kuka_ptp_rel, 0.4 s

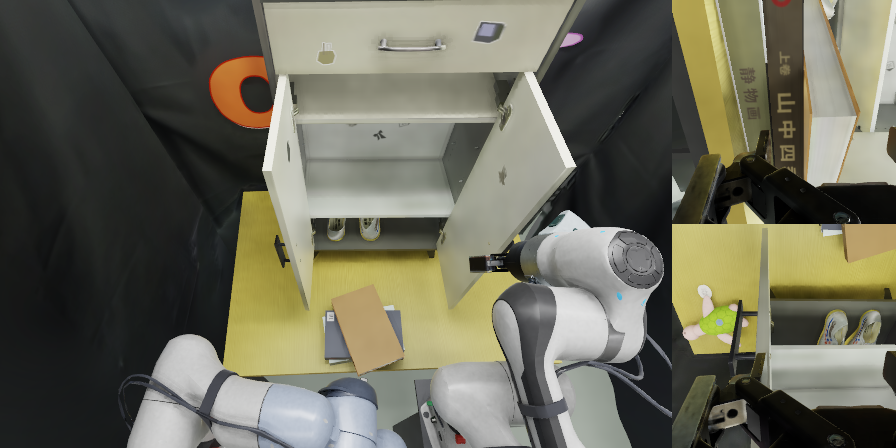R joints -1 -86 -10 -166 -4 105 -5, 242 -341 629, 42 7 -90, -4 100 6, 88. L joints -99 81 -13 -105 87 78 -95, 107 -77 87, 99 -15 0, 0 -1 100, 88. Camera -87 -12 1343, 53 0 -85, -3 -100 -2

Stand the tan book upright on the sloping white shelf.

R: PTP_REL {A1 6.19, A2 7.56, A3 1.47, A4 3.01, A5 6.77, A6 -2.88, A7 2.07}
L: PTP_REL {A1 2.06, A2 -1.03, A3 1.92, A4 -1.71, A5 2.33, A6 1.61, A7 -0.37}
